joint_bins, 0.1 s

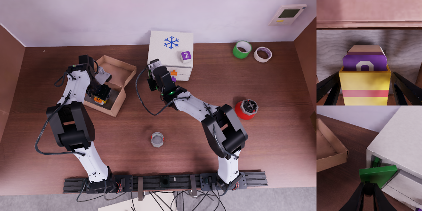R joints 33 118 77 8 8 4, 491 49 124, 78 34 -53, 41 -91 2, 15. L joints 8 120 94 -60 3 33, 412 308 66, 8 -4 -100, -40 -92 1, 66. Camera 29 34 894, 36 -1 -93, -2 -100 0

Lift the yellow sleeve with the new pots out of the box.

132 135 141 120 142 138 0 127 128 127 130 128 127 179
